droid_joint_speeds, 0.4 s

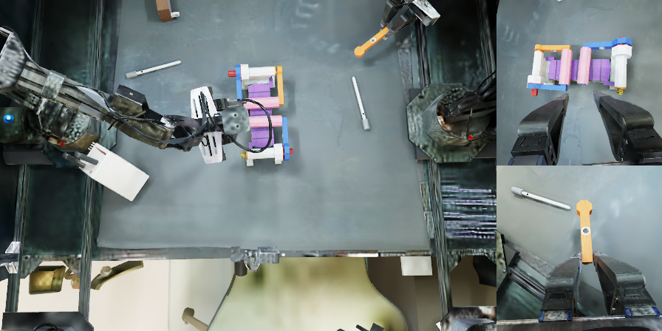R joints -79 5 33 32 76 -124, 226 -314 80, -42 44 -80, 83 54 -14, 13. L joints -20 -5 28 42 47 -49, -25 65 161, 32 -55 -77, -95 -17 -27, 33. Camera -291 28 1039, 18 1 -98, -1 -100 -1

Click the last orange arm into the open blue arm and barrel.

[0.39, -0.08, -0.03, 0.14, -0.03, 0.82, 1.00, 0.08, 0.13, -0.34, 0.15, 0.48, 0.15, 0.47]
